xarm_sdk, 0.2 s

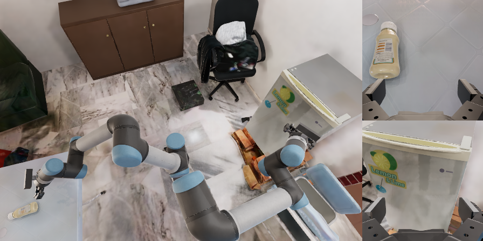R 551 -53 344, 80 32 -50, 37 -93 0, 85. L -797 309 107, -70 8 -71, 11 99 0, 85. Camera -158 -186 1177, 20 45 -87, 91 -41 0
right.set_servo_cartesian([551.3, -52.7, 343.8, -179.4, -59.8, 21.3])
right.set_gripper_position(850)
left.set_servo_cartesian([-796.8, 308.9, 106.9, 179.7, -44.7, 174.0])
left.set_gripper_position(850)

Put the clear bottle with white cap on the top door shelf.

right.set_servo_cartesian([551.4, -52.9, 344.0, -179.4, -59.8, 21.3])
left.set_servo_cartesian([-829.6, 261.9, 89.5, 179.7, -44.7, 178.1])
